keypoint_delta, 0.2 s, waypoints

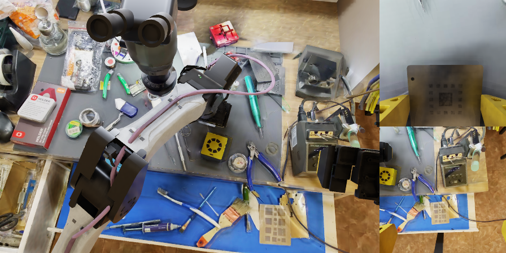R 264 448 117, 6 89 46, 99 0 -13, 94. L 46 748 343, 8 96 26, 96 0 -29, 64. Camera 761, 0 93 38, 100 0 0

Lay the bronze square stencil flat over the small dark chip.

R500500500495500500504500499 L497465478493501498505501495
